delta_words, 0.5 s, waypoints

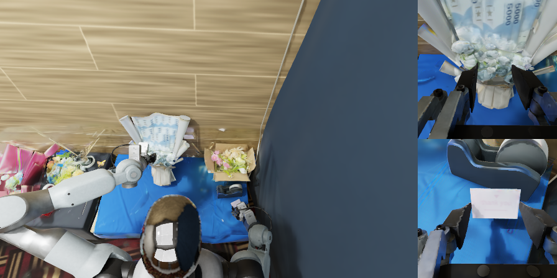R 202 1216 472, -22 64 74, 90 -17 41, 56. L -271 925 621, 3 69 73, 100 0 -3, 40. Camera 1286, 3 79 62, 100 -3 0

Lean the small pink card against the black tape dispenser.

R right 5 down 12 tipaway 11 cw 14 tipleft 11 close 4 L tipaway 0 open 1
